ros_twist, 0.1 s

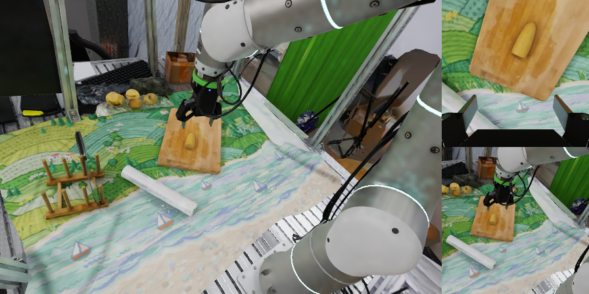R 535 5 166, 0 1 -100, -21 -98 -1, 94. Camera 33 411 730, 48 -53 -70, -55 -80 23

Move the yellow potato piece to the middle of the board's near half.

twist: {linear: {x: 0.152, y: -0.062, z: -0.223}, angular: {x: 0.03, y: -0.02, z: -1.04}}
gripper: {position: 0.094}
